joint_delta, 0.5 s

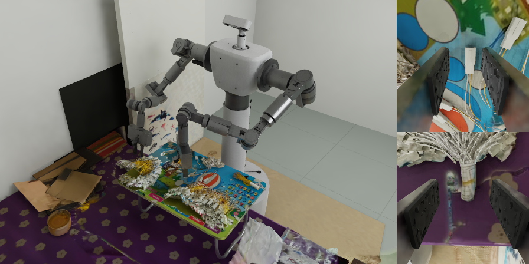R joints 117 -61 -106 -91 33 97 10, 434 -416 88, 23 2 -97, 9 -100 0, 45. L joints -150 -98 154 -68 -50 103 -29, 559 114 323, -1 0 -100, -59 -81 0, 28. Camera 1498 1049 1466, -61 -55 -56, -67 74 0

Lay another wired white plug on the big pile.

R509499499507499507498499 L507495508501504489498499
